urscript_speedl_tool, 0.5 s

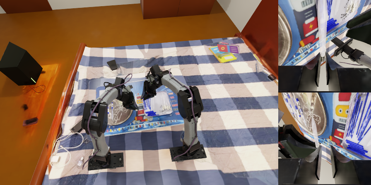R 9 869 505, -62 79 -1, 79 62 2, 20. L -39 887 437, 66 75 2, 75 -66 6, 11. Camera 981, -2 85 53, 100 2 0

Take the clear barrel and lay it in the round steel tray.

speedl(in_tool([0.042, 0.053, 0.009, -0.43, 0.01, 0.03]), a=5) # right
rq_move(199) # right
speedl(in_tool([0.022, -0.095, -0.055, 0.49, 0.01, -0.03]), a=5) # left
rq_move(255) # left
